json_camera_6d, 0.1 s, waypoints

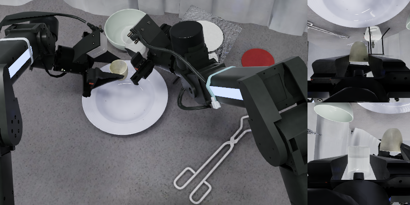R -42 -136 872, -68 -36 63, -62 74 -25, 46. L -83 -78 876, 91 13 40, -9 -87 49, 41. Camera 877, -4 -49 -87
{"right": {"position": [-0.042, -0.136, 0.872], "rotation": [0.377, 0.564, 0.734, -0.624, 0.741, -0.249], "gripper": 0.046}, "left": {"position": [-0.083, -0.078, 0.876], "rotation": [-0.410, 0.477, 0.778, -0.092, -0.870, 0.485], "gripper": 0.041}}

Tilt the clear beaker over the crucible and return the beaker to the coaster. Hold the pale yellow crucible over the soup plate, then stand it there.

{"right": {"position": [-0.024, -0.137, 0.861], "rotation": [0.301, 0.651, 0.697, -0.677, 0.660, -0.324], "gripper": 0.000}, "left": {"position": [-0.083, -0.076, 0.881], "rotation": [-0.412, 0.481, 0.774, -0.095, -0.867, 0.489], "gripper": 0.000}}
